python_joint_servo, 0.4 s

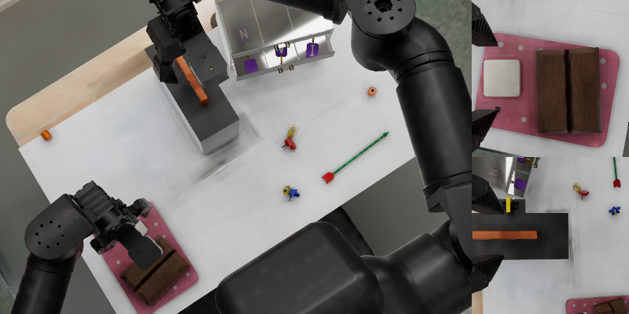R joints -86 -23 94 -57 1 -52 87, 483 -89 245, -11 0 -99, 4 100 0, 56. L joints -31 44 -55 -98 -48 -34 -82, 320 183 44, 1 0 -100, -18 98 0, 83. Camera 145 22 1338, 14 -9 -99, -54 -84 0
right.servo_j([-1.494, -0.407, 1.649, -0.992, 0.012, -0.906, 1.518])
right.gripper.move(0.056)
left.servo_j([-0.536, 0.775, -0.960, -1.709, -0.845, -0.599, -1.426])
left.gripper.move(0.083)

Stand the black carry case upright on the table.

right.servo_j([-1.468, -0.397, 1.655, -0.973, 0.064, -0.924, 1.467])
right.gripper.move(0.032)
left.gripper.move(0.082)
